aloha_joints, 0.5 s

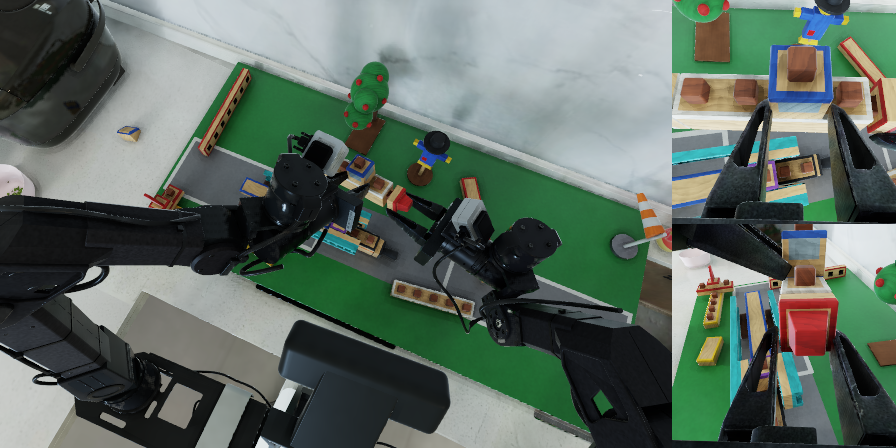R joints 27 111 -52 -65 47 -11, 391 -12 212, 27 96 -4, 96 -27 -7, 31. L joints -46 94 -61 -17 27 -15, 394 71 235, 78 -33 -52, -24 -94 23, 31. Camera 179 19 740, 27 10 -96, 35 -94 0
[-0.811, 1.635, -1.066, -0.292, 0.466, -0.270, 0.30, 0.472, 1.943, -0.915, -1.127, 0.823, -0.191, 0.31]

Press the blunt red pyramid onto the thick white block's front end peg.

[-0.820, 1.635, -1.074, -0.285, 0.454, -0.270, 0.00, 0.486, 1.956, -0.922, -1.128, 0.810, -0.202, 0.00]
